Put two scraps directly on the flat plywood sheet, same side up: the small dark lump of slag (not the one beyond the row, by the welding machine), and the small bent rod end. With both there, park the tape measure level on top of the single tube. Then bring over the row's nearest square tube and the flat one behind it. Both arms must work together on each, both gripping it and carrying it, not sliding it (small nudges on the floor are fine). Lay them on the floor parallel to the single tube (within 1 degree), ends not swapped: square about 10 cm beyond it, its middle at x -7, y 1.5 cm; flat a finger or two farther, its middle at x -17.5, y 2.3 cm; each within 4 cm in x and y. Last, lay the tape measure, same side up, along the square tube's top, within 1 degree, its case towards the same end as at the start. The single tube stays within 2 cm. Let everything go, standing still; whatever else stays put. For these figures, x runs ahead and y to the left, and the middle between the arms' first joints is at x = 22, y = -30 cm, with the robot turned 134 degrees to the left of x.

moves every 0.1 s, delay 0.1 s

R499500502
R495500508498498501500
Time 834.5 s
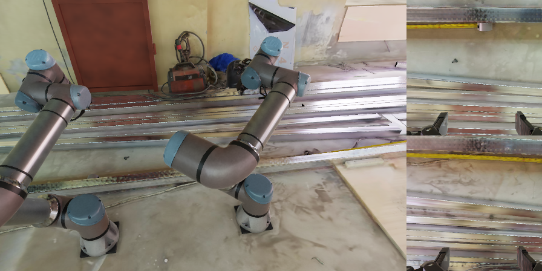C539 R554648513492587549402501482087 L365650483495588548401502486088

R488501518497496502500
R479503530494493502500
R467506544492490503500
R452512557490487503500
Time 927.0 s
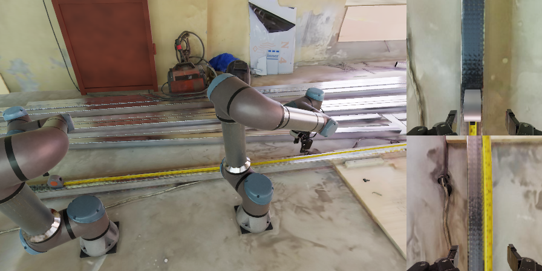C539 R621716494501600501514501401066 L323715453505600500485500599066

R499502499
hold
hold
hold
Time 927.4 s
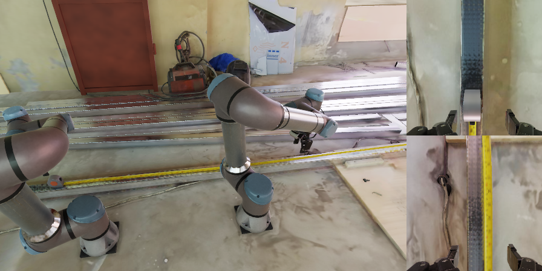C539 R621717493501600501514501401066 L323715454505600501485500599066

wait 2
L498500504
L491497516
L480494534
L467490556500501501500
L453491577
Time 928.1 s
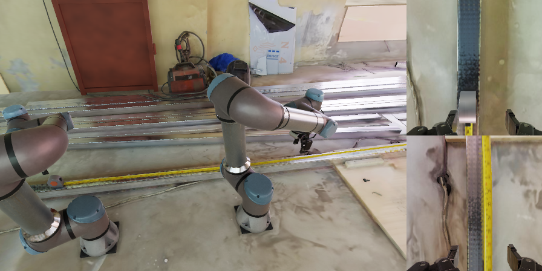C539 R621717493500600501514501401066 L320714458505600500485500599066

L442495596
L432503611500501502500
L445505590
L441515596
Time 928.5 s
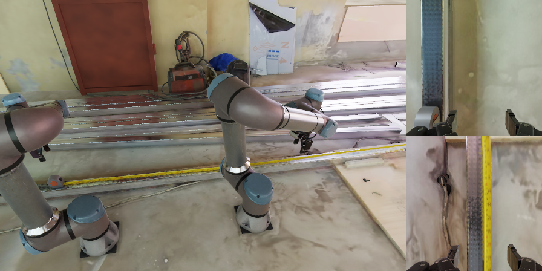C539 R621717493501600501514501401066 L306713481504600500486500599066

L439525600500501502500
L434536608
L447532585
L448540584500501502500
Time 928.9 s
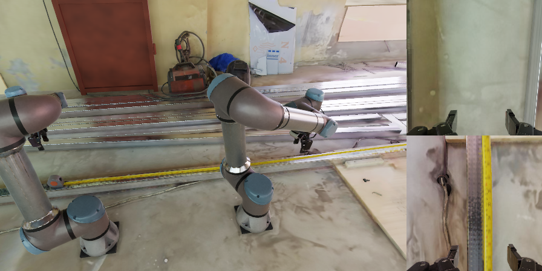C539 R621717493501600501514501401066 L291718504503600500487500599066

L451545578
L453549575500501502500
L458548566
L468539550
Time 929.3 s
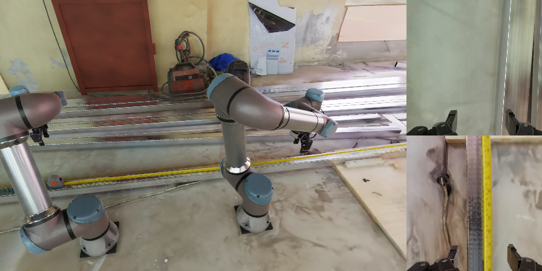C539 R621717493501600501514501401066 L278730524501600500487500599066

L479527533
L487517519
L493509510
L497505505
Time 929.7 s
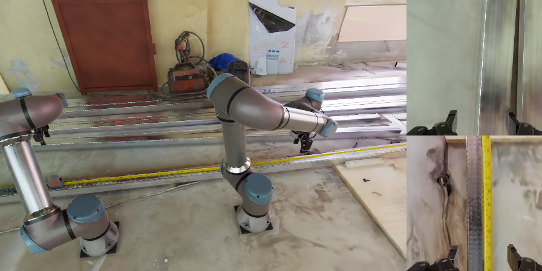C539 R621717493501600501514501401066 L274735530501600500488500599066

L498502502
L499501501
hold
hold
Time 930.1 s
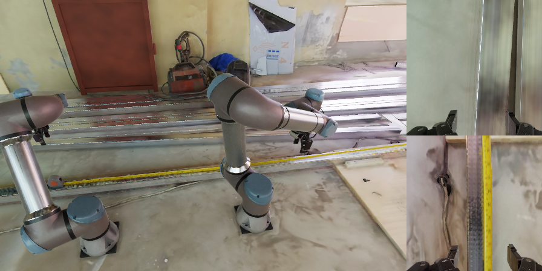C539 R621717493501600501514501401066 L274736531501600500488500599066

R503499505
R511497520
R523495544
R534496573
R541501603
R541510629500501500500
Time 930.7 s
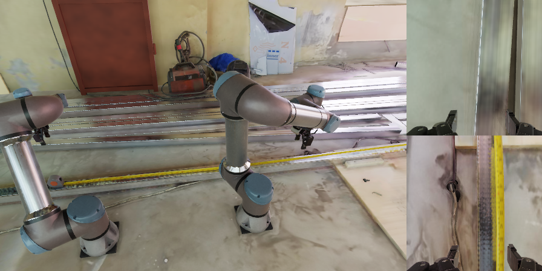C539 R627716505501600501514501401066 L274736531501600500488500599066

R531511607
R524522621
R515534630
R509530605
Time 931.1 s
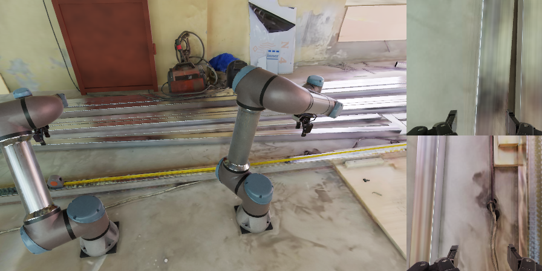C539 R635720538500600501513501401066 L274736531501600500488500599066

R501539612
R492545609499501501500
R487547603
R486541584
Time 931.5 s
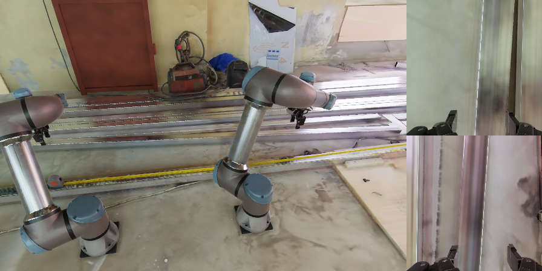C539 R634728561500600500513500401066 L274736531501600500488500599066

R488530558
R492519534
R496511518
R498506509
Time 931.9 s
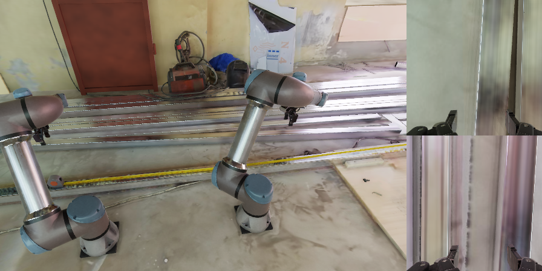C539 R631735575500600500512500401066 L274736531501600500488500599066

R499503504
R500502502
hold
hold
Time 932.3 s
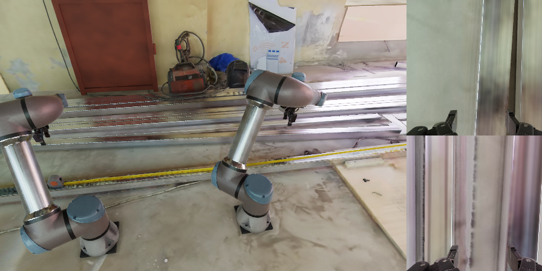C539 R631736576500600500512500401066 L274736531501600500488500599066

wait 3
R500503497 L499504505
R501507495 L499508509500501501500
R501511493500501500500 L498512514
R501512492 L498514516500502501500
R502515494 L499518513
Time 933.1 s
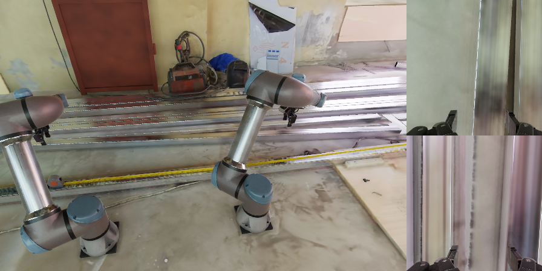C539 R631738574500600500512500401066 L273738533500600500488500599066

R501518496 L499520509
R501519497 L500520506
R501521498 L500521503
R501521498 L500522502
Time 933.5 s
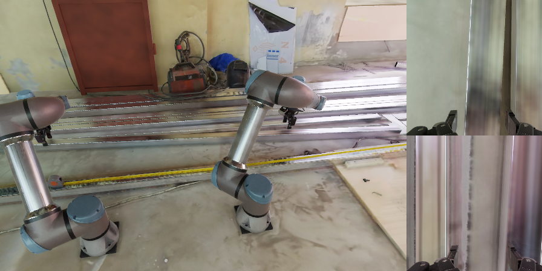C539 R631742574500600500512500401066 L273741535500600501489499599066

R501517499 L500520500
R500500500 L500500500
L500500500
R500499500 L500497500
